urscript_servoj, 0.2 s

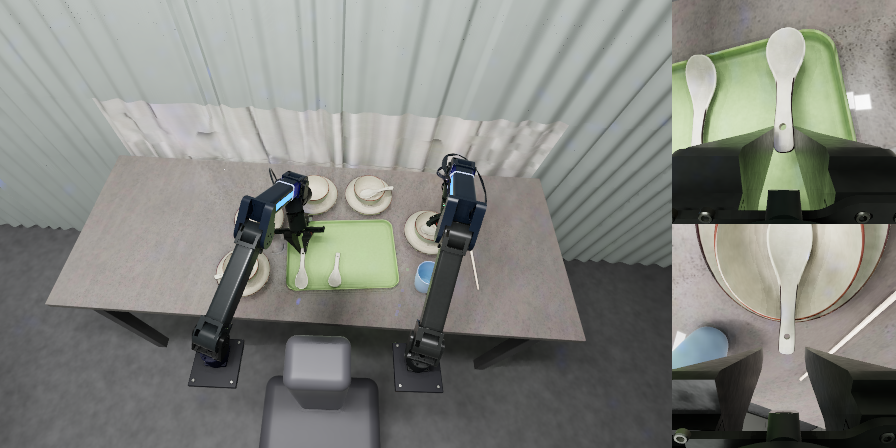R joints -15 145 121 -79 9 135, 411 -395 122, -26 -10 -96, 51 -86 -5, 35. L joints -18 160 131 -88 19 -6, 356 73 59, -55 -16 -82, 7 97 -23, 16. Camera -196 -45 1143, 52 1 -85, 3 -100 1
servoj([-0.2603, 2.5265, 2.1197, -1.3744, 0.1625, 2.3607]) # right
rq_move(148) # right
servoj([-0.3187, 2.7950, 2.2941, -1.5295, 0.3267, -0.1086]) # left
rq_move(206) # left

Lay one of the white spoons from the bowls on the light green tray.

servoj([-0.2729, 2.5414, 2.1260, -1.3887, 0.1725, 2.3858]) # right
rq_move(146) # right
rq_move(255) # left
